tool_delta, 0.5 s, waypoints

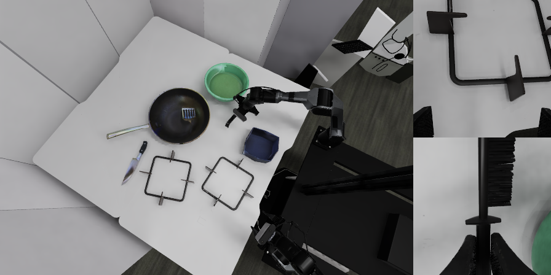R 193 1001 480, -8 98 18, -75 -18 64, 11. L 216 909 -74, -41 76 51, 63 -17 76, 72. Camera 1095, 0 95 30, 100 0 0

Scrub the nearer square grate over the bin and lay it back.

R491504486498499500489 L502500511502495498495
